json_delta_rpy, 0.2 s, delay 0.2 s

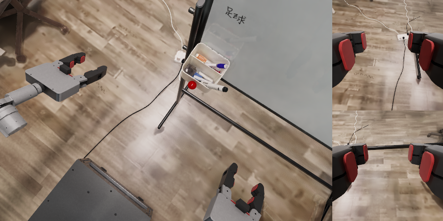R 690 -435 705, 72 -4 -69, -5 -100 1, 106. L 703 418 650, 74 1 -67, 3 -100 2, 106. Base. Camera 582 -111 1651, 15 11 -98, 60 -80 0

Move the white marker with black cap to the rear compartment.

{"base": {"forward": 9.9, "left": 1.9, "turn_left": 0.0}}
